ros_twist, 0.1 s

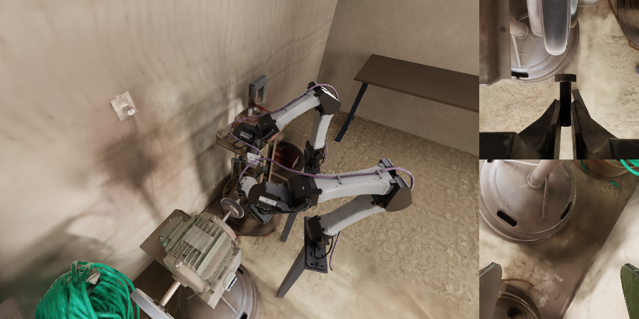R 324 43 1123, 11 78 -61, 94 11 32, 86. L 250 221 1164, 61 -25 -75, -35 -94 3, 8. Camera 223 581 1834, 14 -66 -73, -98 -21 0

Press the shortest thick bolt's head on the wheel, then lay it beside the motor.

right_twist: {linear: {x: -0.003, y: 0.003, z: -0.002}, angular: {x: 0.00, y: 0.00, z: 0.00}}
right_gripper: {position: 0.087}
left_twist: {linear: {x: -0.002, y: 0.004, z: 0.002}, angular: {x: 0.00, y: 0.00, z: 0.00}}
left_gripper: {position: 0.000}
